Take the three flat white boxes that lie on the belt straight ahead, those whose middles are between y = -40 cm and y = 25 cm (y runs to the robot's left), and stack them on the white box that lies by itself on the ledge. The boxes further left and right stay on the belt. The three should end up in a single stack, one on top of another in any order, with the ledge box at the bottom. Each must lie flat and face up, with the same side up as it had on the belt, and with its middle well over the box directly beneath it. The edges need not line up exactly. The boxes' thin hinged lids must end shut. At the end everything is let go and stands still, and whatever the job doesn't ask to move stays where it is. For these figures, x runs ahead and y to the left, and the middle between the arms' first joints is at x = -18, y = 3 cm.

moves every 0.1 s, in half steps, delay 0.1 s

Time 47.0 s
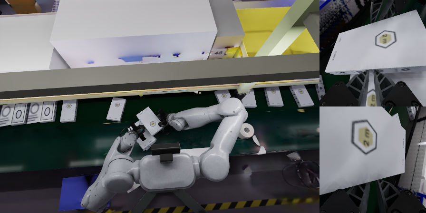C566 R486784358442571540454431556008e583688330 L464785340534570563561534429007e411739229

R434498418 L459498436
R438500425498498504500 L463500442500506500500
R447506435 L471506450
R451512439498496504500 L476510457
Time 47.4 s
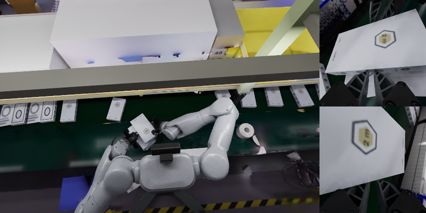C566 R476785345443571541455431556008e576694333 L454785328535571562559535427007e410726216

R462518454498496504500 L490516469
R472520466498498504500 L497518482
R483512481 L506508494502504496500
R489504487 L510502499502504496500
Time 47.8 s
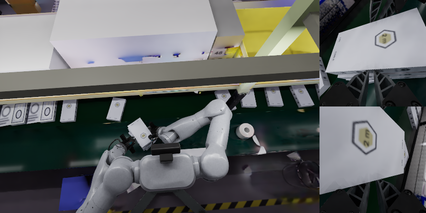C566 R472789339443571541455431556008e571701334 L449790323534571561559535427007e412721210

R489498489 L512496501
R488496491 L514494501
R490494491 L514492503
R490494491 L514492503
R490494491 L514492503
R490494491 L514492503
R490494491 L514492503
R490494491 L514492503
R496496496 L506494496
R502496502 L500496492
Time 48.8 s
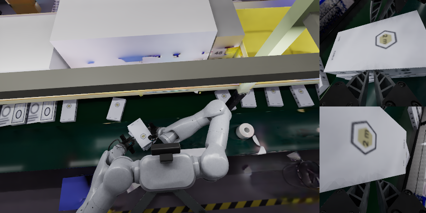C566 R472790339442571541455431557008e571701334 L449791322535571561558535427007e412721210

R512496509 L493494488
R519494517 L485494485
R527484517500500500540 L475490485500500500540
R531470516500500500540 L473484487500500500540
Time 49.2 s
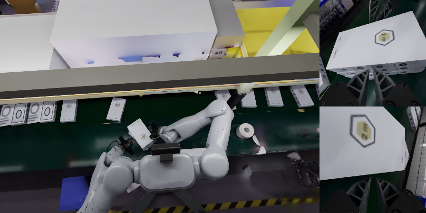C566 R474790340441570539455431557014e574699334 L447790320537570561558534426014e413718208

R533460512500500500540 L472480493500500500540
R534460508502500500540 L474478497500500500540
R528462503502500502530 L476480503502500500530
R524468499500500502514 L480482505502500500513
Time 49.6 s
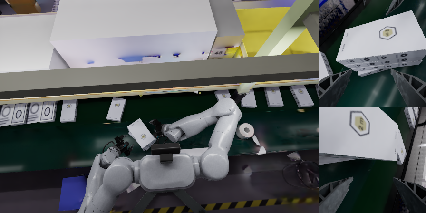C566 R480783342441571539455431557075e580692332 L441786318537570561558534426074e413715206

R518474497 L486486503
R514480497 L488488503e510510497
R508488498 L494492502e510510497
R504494502 L498494506
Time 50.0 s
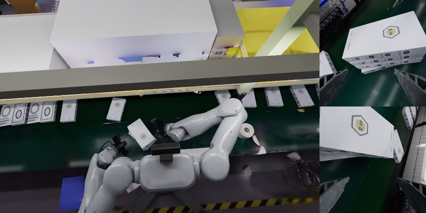C566 R483779341440570539455431557082e584689330 L439784318537570561558534426081e414715205

L502496502
L502498502
hold
hold
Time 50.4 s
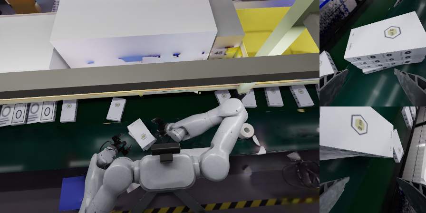C566 R483779341440570539456431557082e585688329 L438784319537570561559534426081e415715205

hold
hold
hold
hold
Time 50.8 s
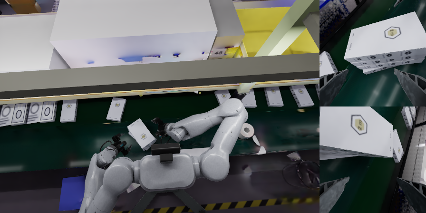C566 R484778341440570539456431557082e585688329 L438784319537570561558534426081e415715205

hold
hold
hold
hold
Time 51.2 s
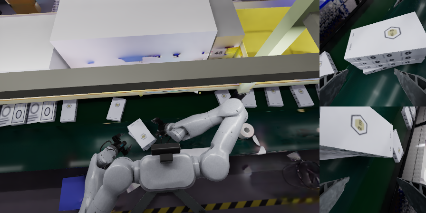C566 R484778341440570539456431557082e585688329 L438784319537570561558534426081e415715205

done
